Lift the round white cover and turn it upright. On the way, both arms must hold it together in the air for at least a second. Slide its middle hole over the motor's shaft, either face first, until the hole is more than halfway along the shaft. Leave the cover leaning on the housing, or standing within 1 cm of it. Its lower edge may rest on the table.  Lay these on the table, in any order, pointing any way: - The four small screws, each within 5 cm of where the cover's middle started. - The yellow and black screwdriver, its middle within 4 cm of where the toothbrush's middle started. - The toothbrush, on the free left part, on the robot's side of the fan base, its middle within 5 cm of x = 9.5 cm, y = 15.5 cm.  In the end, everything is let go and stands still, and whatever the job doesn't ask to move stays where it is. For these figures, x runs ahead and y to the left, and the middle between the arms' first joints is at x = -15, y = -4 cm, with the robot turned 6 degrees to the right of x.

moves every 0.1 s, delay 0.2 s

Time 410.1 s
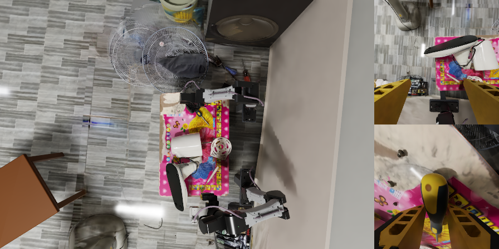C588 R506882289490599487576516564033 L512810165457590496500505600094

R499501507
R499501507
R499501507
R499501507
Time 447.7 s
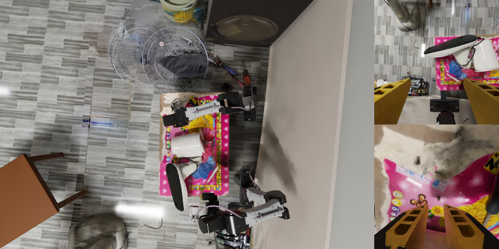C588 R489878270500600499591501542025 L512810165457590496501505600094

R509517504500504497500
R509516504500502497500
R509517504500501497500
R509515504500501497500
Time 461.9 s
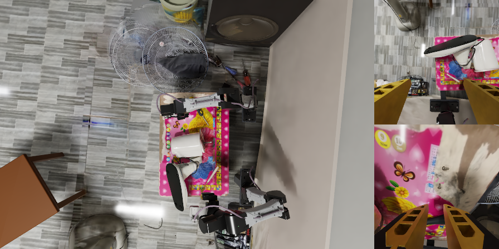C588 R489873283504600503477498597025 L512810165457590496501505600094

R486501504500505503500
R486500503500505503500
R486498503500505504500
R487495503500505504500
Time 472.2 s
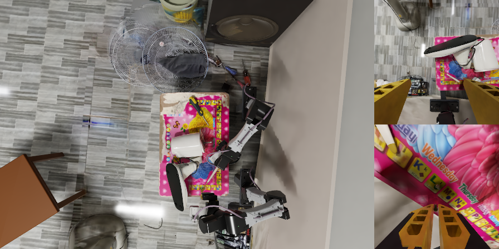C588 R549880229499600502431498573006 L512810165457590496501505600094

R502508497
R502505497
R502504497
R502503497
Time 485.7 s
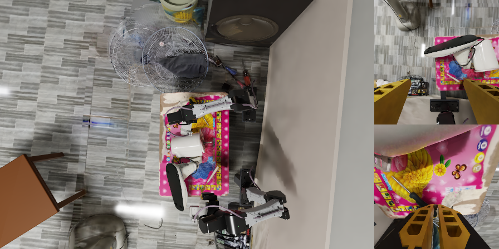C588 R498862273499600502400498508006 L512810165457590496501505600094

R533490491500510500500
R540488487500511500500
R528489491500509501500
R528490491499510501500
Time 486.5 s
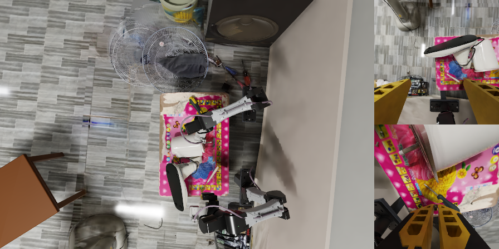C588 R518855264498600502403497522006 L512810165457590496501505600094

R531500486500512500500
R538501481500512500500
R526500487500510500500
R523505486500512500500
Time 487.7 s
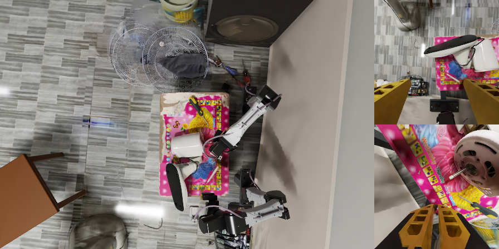C588 R542858242497600500410497544006 L512810165457590496501505600094

R501533483502510499500
R501537480502509499500
R503529490504507498500
R502526495503506499500
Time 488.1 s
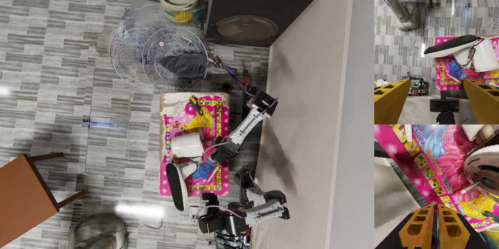C588 R544866234497600499414498551006 L512810165457590496501505600094

R500525497502505500500
R500527498502504499500
R501526501503504499500
R501519502503503499500
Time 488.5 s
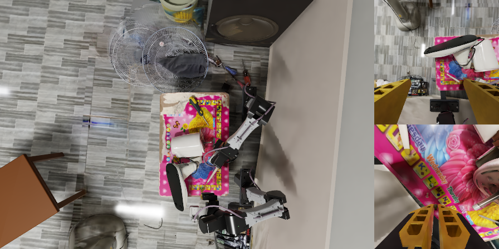C588 R544873230498600500417498556006 L512810165457590496501505600094

R501517503503502499500
R501517503
R501518504
R502518506
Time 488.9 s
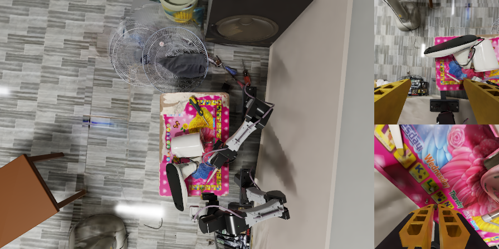C588 R544877229498600500418498558006 L512810165457590496501505600094

R502515506
R501514505
R501515504
R501514505
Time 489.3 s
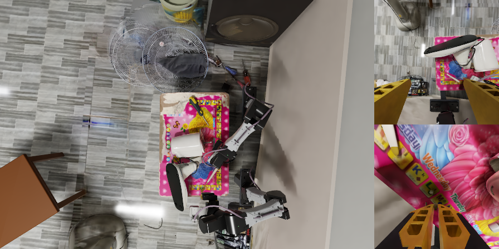C588 R544880229498600501419498558006 L512810165457590496501505600094

R502512506
R502510505
R501509505
R501509505
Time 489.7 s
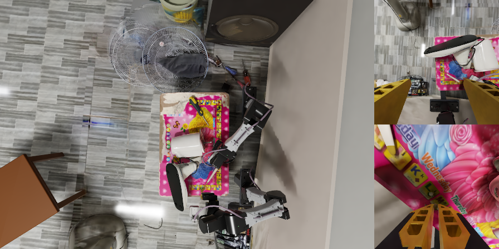C588 R544881229499600501419498558006 L512810165457590496501505600094

R501507505
R500504502501500500510
R499501501500500501510
R499501501500500501506
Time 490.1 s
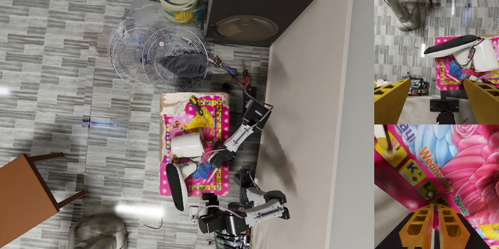C588 R544883230499600502419498558008 L512810165457590496501505600094

hold
hold
hold
hold
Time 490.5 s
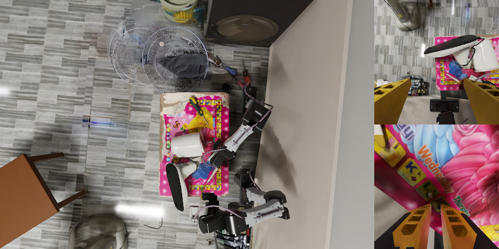C588 R544884230499600502419498558015 L512810165457590496501505600094

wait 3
R500496500
R500494500
R501480502
R502467505500499500500
R500448513497497501510
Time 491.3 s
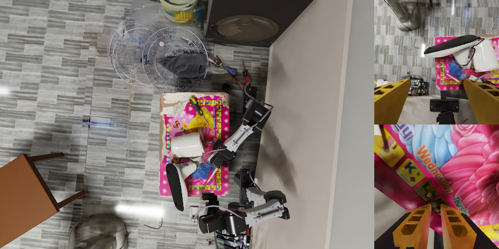C588 R544884231499600503419498558015 L512810165457590496501505600094

R495434515494496504510
R489432525493494505505
R483436532493493504500
R477451533494493504500
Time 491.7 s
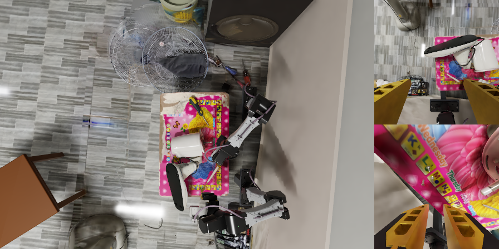C588 R548871239502600507418497557025 L512810165457590496501505600094

R474463529495491504500
R474470528496491503500
R481477519497491503500
R476481518496491504500
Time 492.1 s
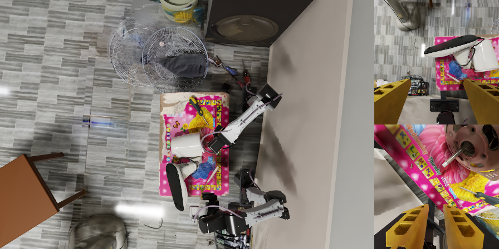C588 R541858251501600505417498555025 L512810165457590496501505600094

R472483520496491503500
R466484526497492503500
R475487517497492502500
R474494516498491501500
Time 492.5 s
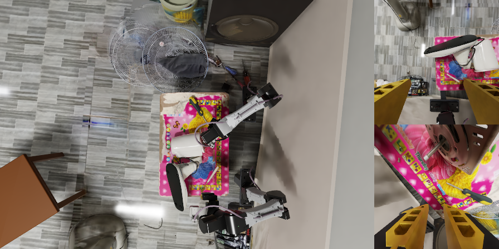C588 R534855260499600504415497552025 L512810165457590496501505600094

R470499518499491500500
R464500523499492500500
R471498516499492501500
R469499514498492502500
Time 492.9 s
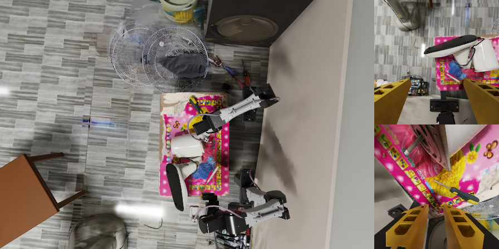C588 R525855267500600504412498548025 L512810165457590496501505600094

R465501516498492503500
R459504520498492503500
R470502515498493502500
R469502515498492502500
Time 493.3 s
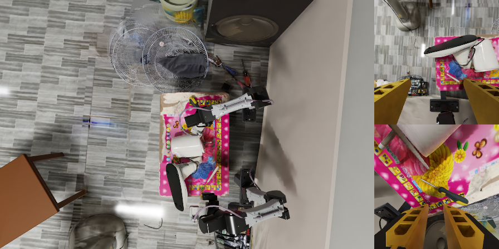C588 R516858274500600504410498544025 L512810165457590496501505600094

R466503517499493502500
R459506521499493502500
R469504516499494502500
R470505517498494502500
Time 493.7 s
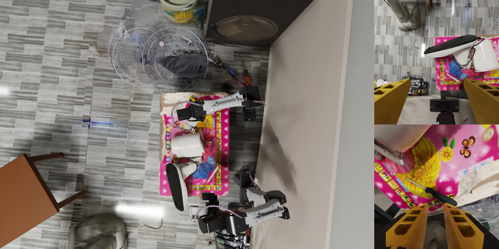C588 R507861280500600504409498540025 L512810165457590496501505600094

R467505520498494503500
R462509524498494503500
R472507518498494502500
R475508516499494501500
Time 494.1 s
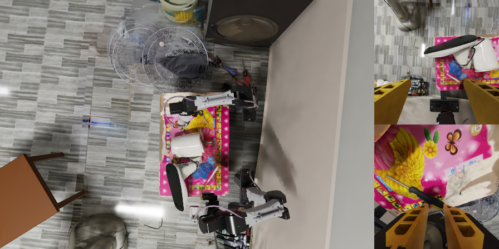C588 R498865286500600504407498537025 L512810165457590496501505600094

R475507515499495502500
R475508516499496502500
R479507516499496502500
R481505513499496502500
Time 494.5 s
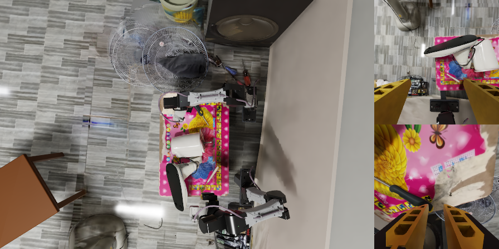C588 R491869291500600504406499534025 L512810165457590496501505600094

R484501509499497502500
R486502507499498502500
R488502506499498502500
R488504507499498502500
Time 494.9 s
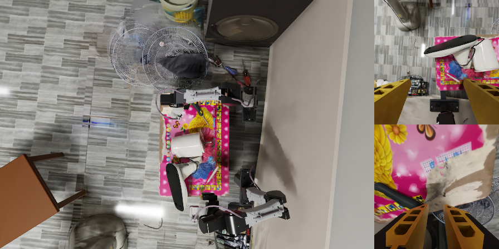C588 R488872295500600504405499532025 L512810165457590496501505600094

R489504507
R489504507
R489504506
R490502505
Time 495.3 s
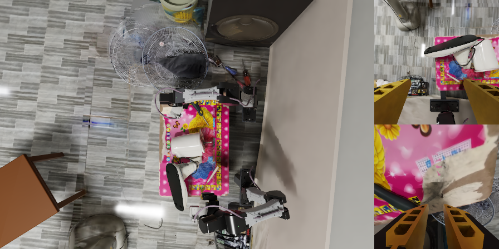C588 R486874296500600504405499531025 L512810165457590496501505600094

R491500504
R491498504
R491497504
R492497504
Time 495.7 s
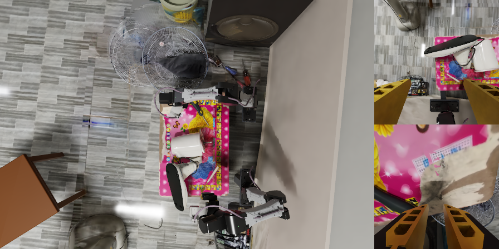C588 R486876296500600504405499531025 L512810165457590496501505600094

R492497503
R494498502
R496499500
hold
hold
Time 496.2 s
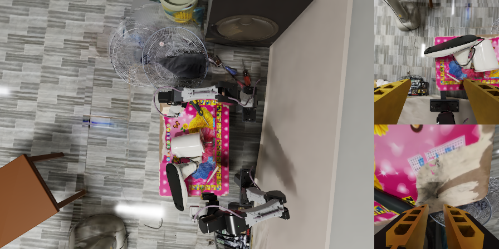C588 R484875297498600504405497530025 L512810165457590496501505600094

hold
hold
R502508500499502500500
R503514500499504500500
R506518501499505499500
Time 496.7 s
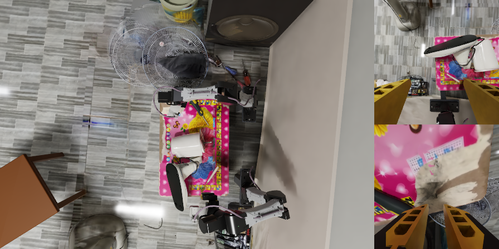C588 R483875297498600504405497530025 L512810165457590496501505600094

R512522500499504496500
R512521499500504496500
R511519499500503496500
R511515499500503496500
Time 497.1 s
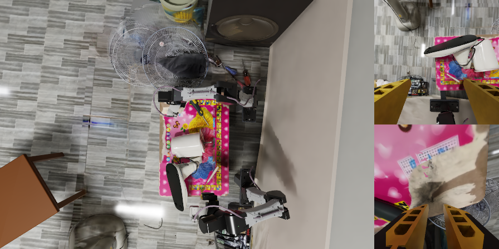C588 R482878298495600503405494532025 L512810165457590496501505600094

R511515499500502496500
R511515499500502496500
R511516499500502496500
R511515499500502496500
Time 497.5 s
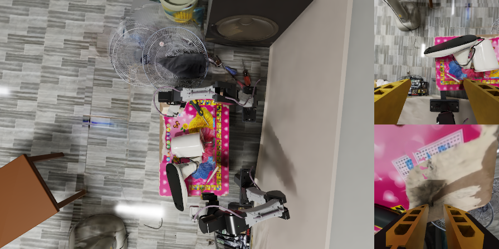C588 R482881298495600503406495533025 L512810165457590496501505600094

R512512499500502496500
R511509499500502496500
R510508499500502496500
R510508499500502497500
